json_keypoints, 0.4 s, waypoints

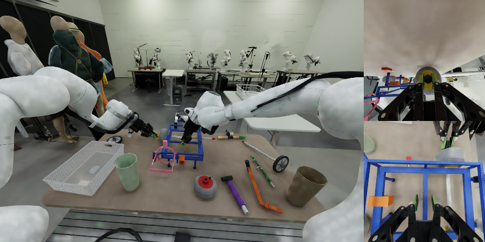R 561 -2 78, 5 43 -90, 100 1 6, 40. L 648 193 49, -1 -76 -65, 100 0 -1, 23. Camera -102 -27 571, 88 4 -47, 6 -100 1
{"right": {"points": [554.5, -54.3, 186.3, 530.7, -2.8, 76.4, 590.5, -2.2, 80.1]}, "left": {"points": [649.2, 284.5, 127.4, 669.9, 193.4, 49.1, 626.8, 193.5, 49.4]}}

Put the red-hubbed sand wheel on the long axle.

{"right": {"points": [542.7, -69.3, 234.2, 513.9, -25.9, 120.6, 583.1, -21.2, 126.2]}, "left": {"points": [648.1, 284.6, 122.4, 656.6, 194.1, 43.4, 636.6, 194.3, 43.7]}}
